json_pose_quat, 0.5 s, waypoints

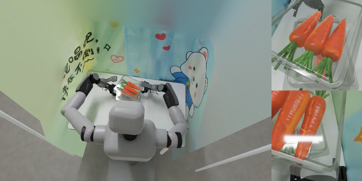R 539 -55 64, 38 63 -68, 92 -17 36, 70. L 487 180 51, 4 -62 -78, -100 -7 0, 70. Camera -194 -33 1319, 48 3 -87, 7 -100 1
{"right": {"position": [0.539, -0.055, 0.064], "rotation": [0.102, -0.659, -0.636, -0.388], "gripper": 0.070}, "left": {"position": [0.487, 0.180, 0.051], "rotation": [0.227, 0.691, -0.642, 0.242], "gripper": 0.070}}

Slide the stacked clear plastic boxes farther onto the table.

{"right": {"position": [0.585, -0.037, 0.070], "rotation": [0.084, -0.639, -0.645, -0.410]}, "left": {"position": [0.525, 0.192, 0.051], "rotation": [0.222, 0.705, -0.626, 0.248]}}
